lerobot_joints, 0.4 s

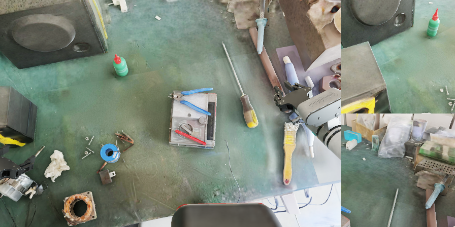R joints -1 114 -74 -125 -138 -75 152, 408 -246 130, 77 24 -59, 40 -90 15, 25. L joints 10 -87 31 111 99 114 -146, 246 415 169, 54 -22 -81, -39 -92 -1, 64. Camera 120 59 912, 28 -1 -96, -3 -100 0
{"right_j1.pos": -1.1, "right_j2.pos": 114.2, "right_j3.pos": -74.4, "right_j4.pos": -124.5, "right_j5.pos": -138.3, "right_j6.pos": -75.2, "right_j7.pos": 152.2, "right_grip.pos": 38, "left_j1.pos": 9.5, "left_j2.pos": -87.2, "left_j3.pos": 30.7, "left_j4.pos": 110.9, "left_j5.pos": 99.5, "left_j6.pos": 114.4, "left_j7.pos": -146.1, "left_grip.pos": 100}

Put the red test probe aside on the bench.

{"right_j1.pos": 31.0, "right_j2.pos": 110.8, "right_j3.pos": -87.0, "right_j4.pos": -125.4, "right_j5.pos": -151.8, "right_j6.pos": -112.3, "right_j7.pos": 171.4, "right_grip.pos": 36, "left_j1.pos": 9.5, "left_j2.pos": -87.2, "left_j3.pos": 30.7, "left_j4.pos": 110.9, "left_j5.pos": 99.5, "left_j6.pos": 114.4, "left_j7.pos": -146.1, "left_grip.pos": 100}
